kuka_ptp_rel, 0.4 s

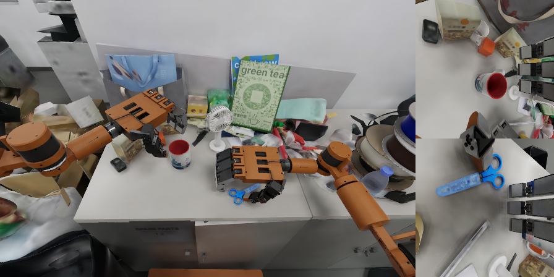R joints 134 -73 -115 -54 -55 -84 79, 447 -116 17, 3 3 -100, -75 -66 -4, 63, tips -131 -49 135, -165 -120 132, -141 -148 130, -119 -175 117. L joints -156 -47 -9 114 19 -29 96, 533 146 171, -11 3 -99, 99 11 -10, 92, tips -133 47 138, -185 152 124, -160 181 123, -132 205 111. Torso joints 615. Base. Head 0 46. Camera 85 1 664, 69 0 -72, 1 -100 1

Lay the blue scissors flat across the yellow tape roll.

R: PTP_REL {A1 0.52, A2 -0.42, A3 -0.25, A4 0.85, A5 0.03, A6 -0.38, A7 -0.29}
R: GRIP(62.9)
L: GRIP(92.1)
